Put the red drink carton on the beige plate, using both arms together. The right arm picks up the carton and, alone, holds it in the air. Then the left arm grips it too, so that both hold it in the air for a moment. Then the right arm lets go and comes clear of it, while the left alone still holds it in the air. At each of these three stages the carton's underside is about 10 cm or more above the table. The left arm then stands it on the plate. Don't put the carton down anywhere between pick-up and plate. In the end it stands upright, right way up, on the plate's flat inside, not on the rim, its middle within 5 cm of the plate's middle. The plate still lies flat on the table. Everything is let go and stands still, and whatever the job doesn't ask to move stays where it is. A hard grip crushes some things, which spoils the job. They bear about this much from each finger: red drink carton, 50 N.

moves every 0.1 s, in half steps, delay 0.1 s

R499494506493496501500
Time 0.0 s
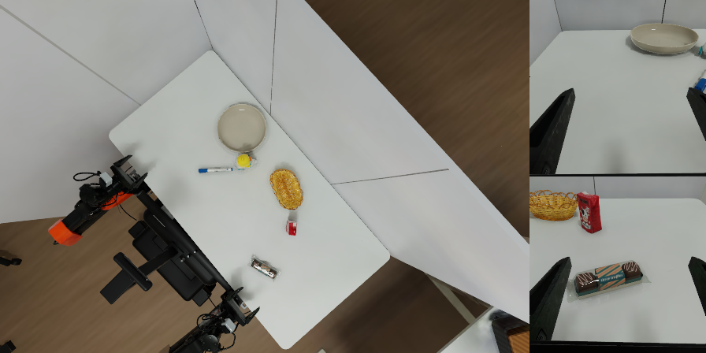C586 R485754155575501566566501425090 L375752279573499568568501427090

R497486512486492501500
R498476524474486505500
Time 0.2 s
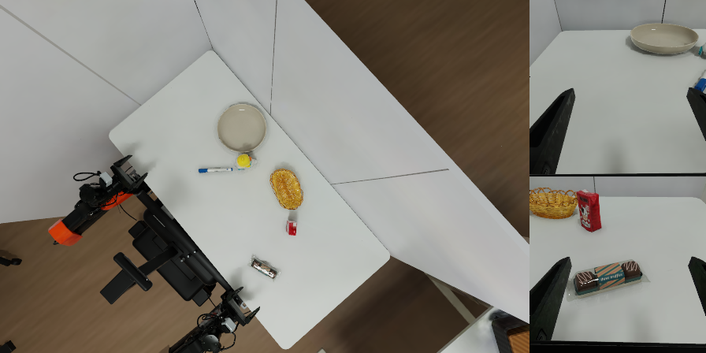C586 R485753156574503567567499426090 L375752279573499568568501427090

R502470532468484507500
R512464544462478509500
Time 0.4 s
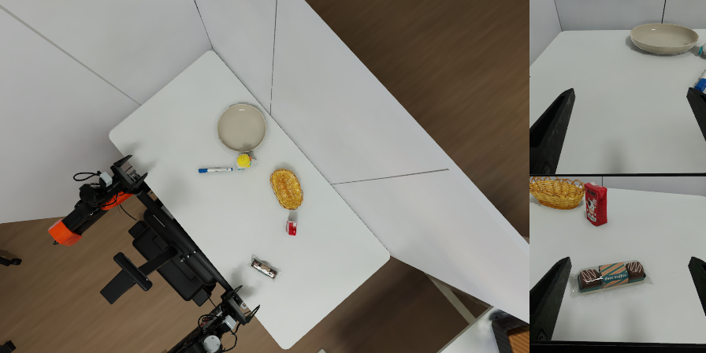C586 R484751160568513572573491432090 L375752279573499568568501427090

R522460551460476511500
R536464566462468517500
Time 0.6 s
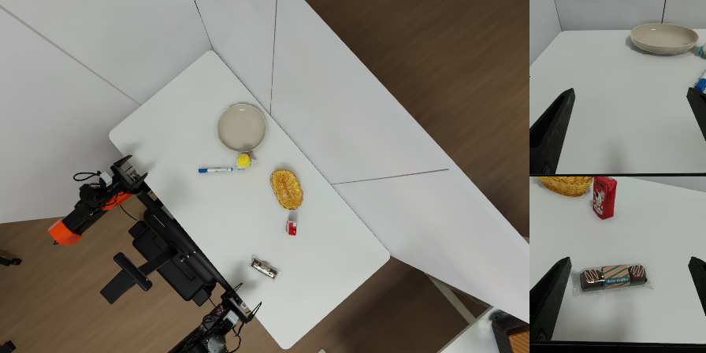C586 R486748163565522573576486437090 L375752279573499568568501427090

R546468573466464519500
R581482569470472521500
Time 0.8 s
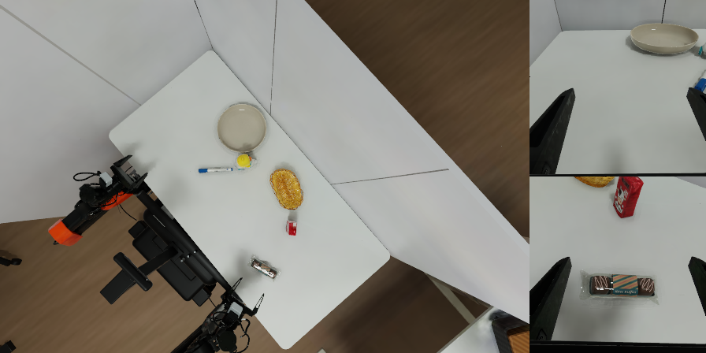C586 R490744171551538577586482452090 L375752279573499568568501427090

R587490582476462521500
R601512581483464524500
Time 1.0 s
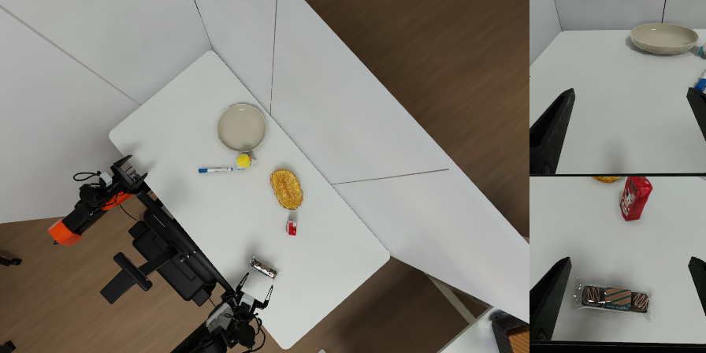C586 R498743179536548580593484467090 L375752279573499568568501427090

R607528579490464523500
R598544571496472521500
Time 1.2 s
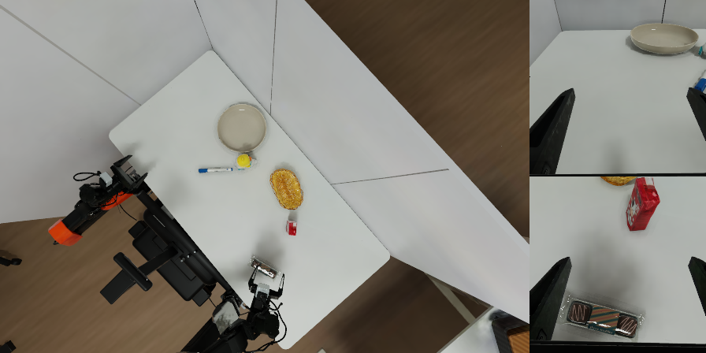C586 R507745187522553582598490481090 L375752279573499568568501427090

R588550564499478518500
R562548553501484512500
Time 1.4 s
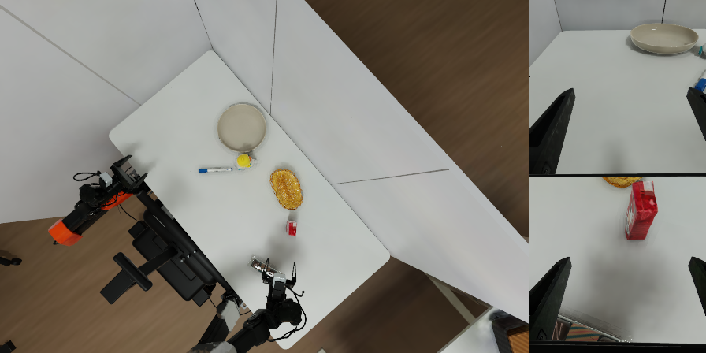C586 R515750193511555583599497489090 L375752279573499568568501427090

R547540547503490508500
R523528536502492506500
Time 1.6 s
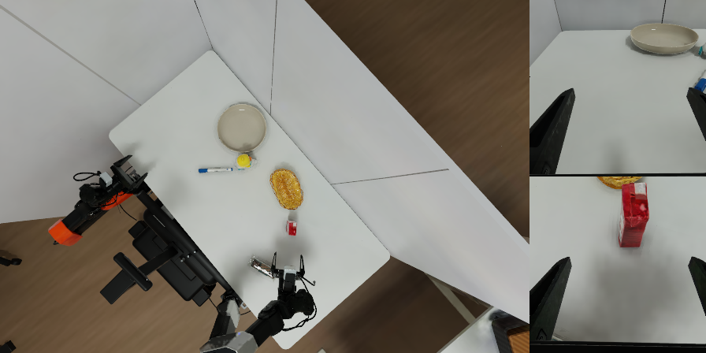C586 R521755197507554584600500492090 L375752279573499568568501427090

R511516530
R504506518
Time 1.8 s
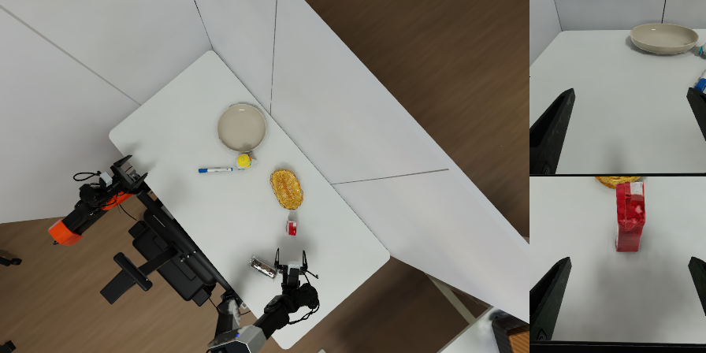C586 R522757200505554584600502493090 L375752279573499568568501427090

R499498508
R498498504
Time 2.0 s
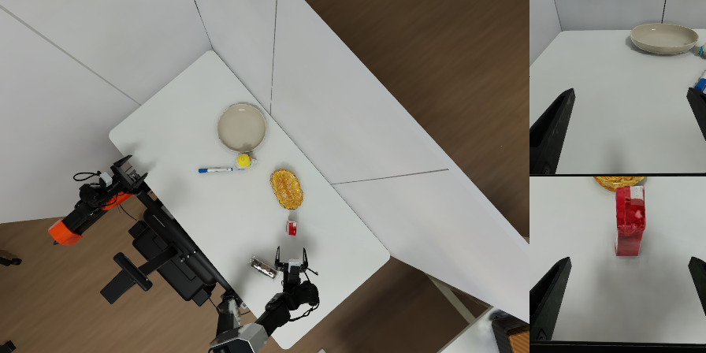C586 R522757201505554584600501494090 L375752279573499568568501427090

R498496504
R500496503
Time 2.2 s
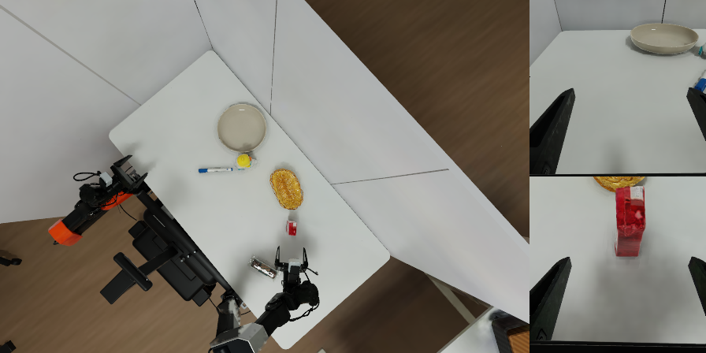C586 R522757201505554584600501494090 L375752279573499568568501427090

R500496503
hold
R502506516
R505514529
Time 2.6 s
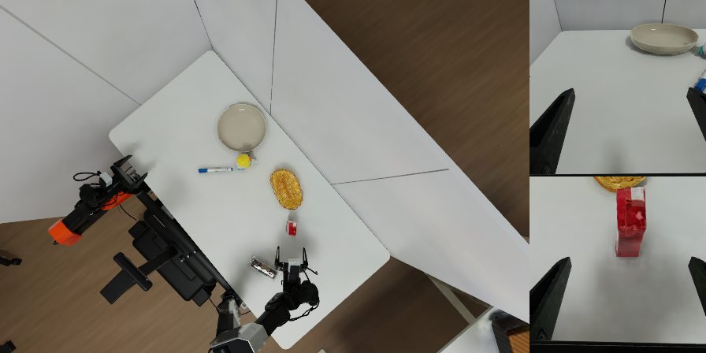C586 R522757202505553584600501494090 L375752279573499568568501427090

R507528548500502500500
R506536556
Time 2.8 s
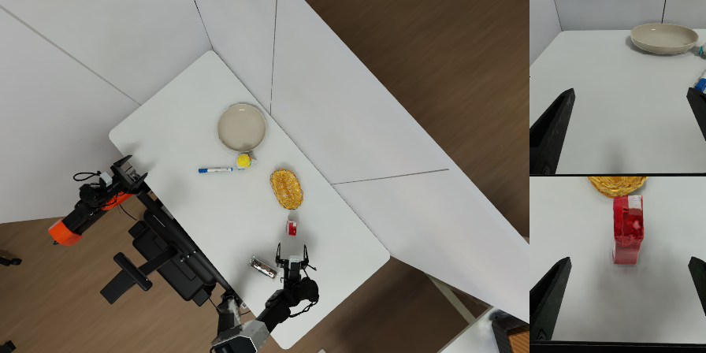C586 R523758206506553585600500492090 L375752279573499568568501427090

R503538556500500500483
R502536552500498500483
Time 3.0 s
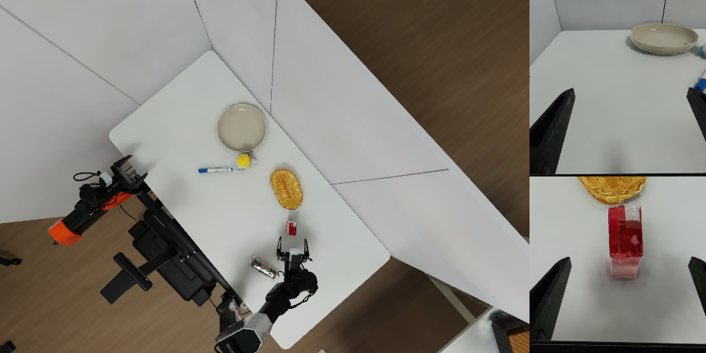C586 R524762212507553585600500492083 L375752279573499568568501427090

R501530540500498500478
R500524533498500501487
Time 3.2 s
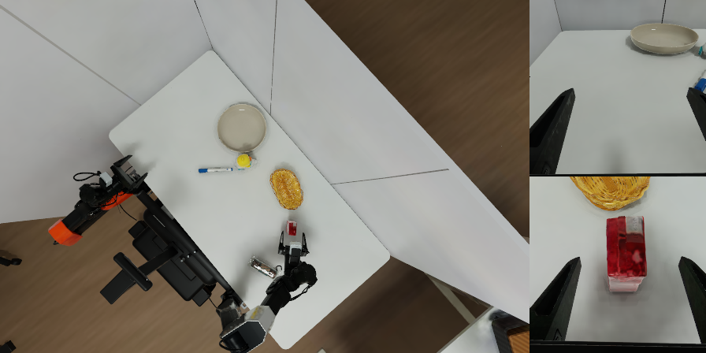C586 R524765216506553585600500493068 L375752279573499568568501427090

R502514522500500500479
R499510516500498500485
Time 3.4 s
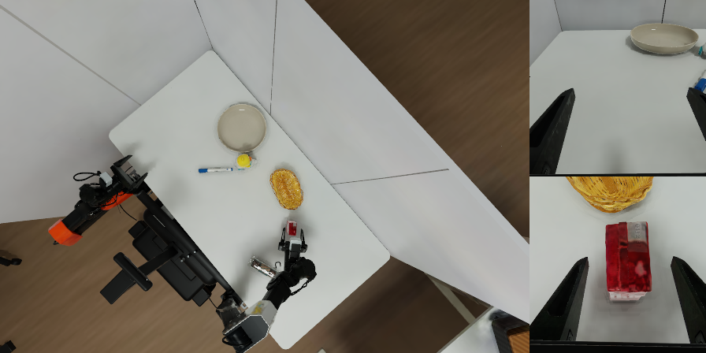C586 R524767218506553584600500492056 L375752279573499568568501427090

R502504506500500500465
R502500503500500500472
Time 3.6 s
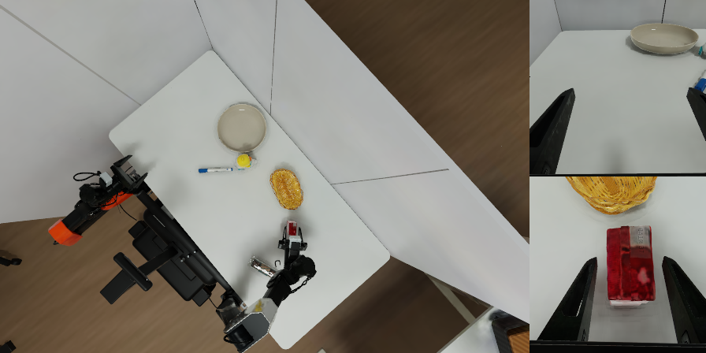C586 R524767219506553584600500493036 L375752279573499568568501427090

R501498502500500500485
R501498502500500500492
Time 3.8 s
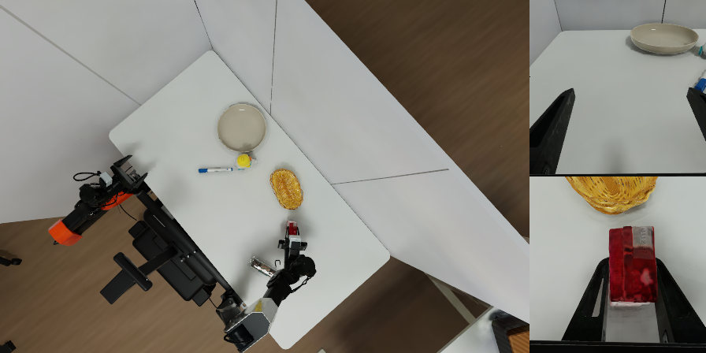C586 R524767219506553584600500493029 L375752279573499568568501427090

R501498502502500499492
R501498502502500499492
hold
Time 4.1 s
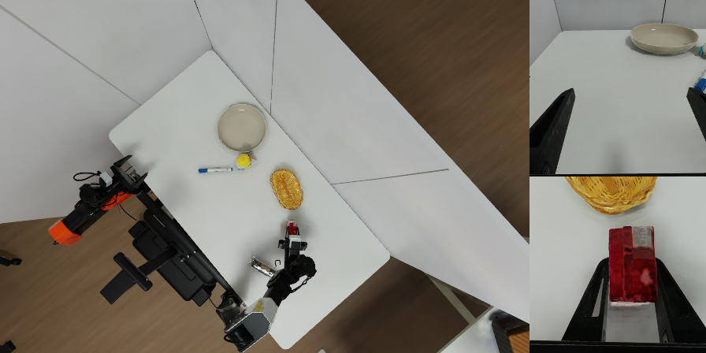C586 R524767219506553584600500493029 L375752279573499568568501427090

hold
hold
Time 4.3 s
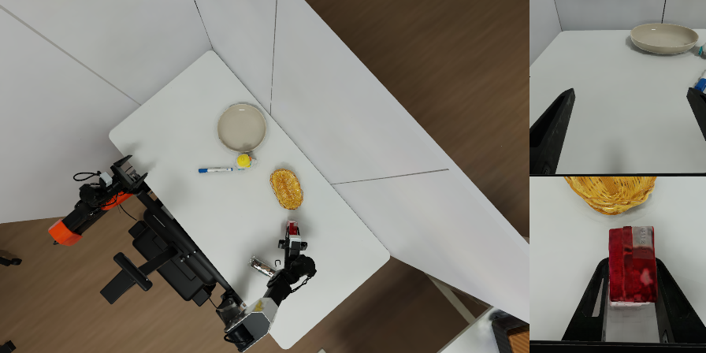C586 R524767219506553584600500492029 L375752279573499568568501427090

hold
R500482500 L505490494501506507500
R498466501 L511478489500510513500
R492434506502494499490 L522460483500520523500
